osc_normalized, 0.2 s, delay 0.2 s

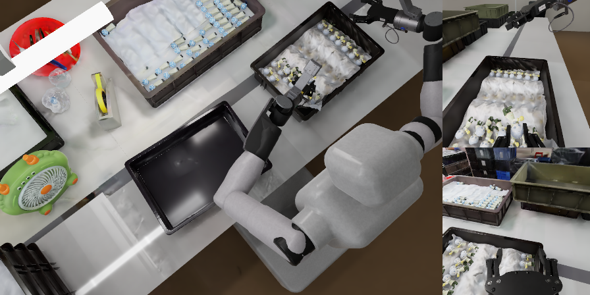R 439 -520 267, 88 22 -42, 24 -97 1, 70. L 369 -258 141, 19 -81 -55, -98 -22 -1, 23. Camera 105 368 1387, 21 -16 -96, -62 -78 0

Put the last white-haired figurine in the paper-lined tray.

[0.000, 0.000, 0.000, 0.000, 0.000, 0.000, -1.00, 0.002, -0.127, -0.133, -0.035, -0.011, 0.015, 1.00]
